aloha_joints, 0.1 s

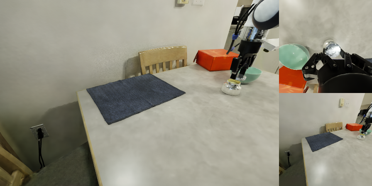R joints -2 23 -6 -124 5 147 -13, 562 -73 93, 0 1 -100, 0 100 1, 63. Camera 259 627 360, 76 -40 -51, -48 -88 -1
[-0.028, 0.401, -0.098, -2.159, 0.083, 2.564, -0.222, 0.72]

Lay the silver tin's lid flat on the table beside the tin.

[-0.025, 0.407, -0.102, -2.156, 0.073, 2.567, -0.218, 0.26]
